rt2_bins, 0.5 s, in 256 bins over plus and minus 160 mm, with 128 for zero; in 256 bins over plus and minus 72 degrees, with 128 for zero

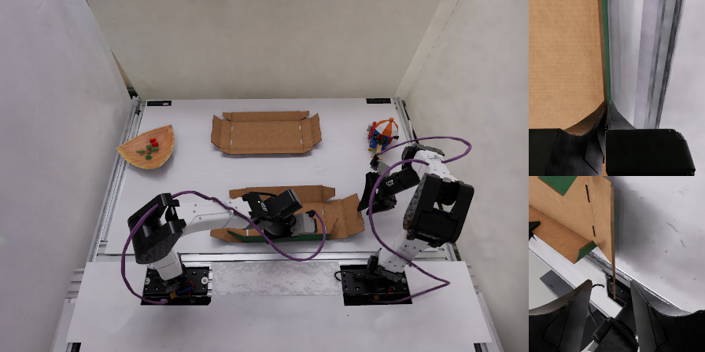R 208 -291 76, -3 63 -78, 0 -78 -63, 45. L 127 -17 34, 2 -42 -91, -100 -3 -1, 2. Camera -181 18 937, 51 1 -86, 0 -100 -1

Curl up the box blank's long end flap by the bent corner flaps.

0 128 143 112 122 128 126 166 128 128 128 128 128 128 255
